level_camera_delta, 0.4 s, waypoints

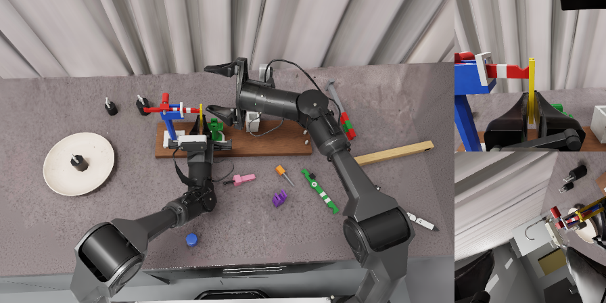R -36 578 447, -92 16 35, -2 89 -46, 90. L -71 722 455, -2 0 100, 100 5 2, 5. Camera 852, 0 89 45, 100 0 0

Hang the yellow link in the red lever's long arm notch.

R500500500500500500501 L494503497501500494495
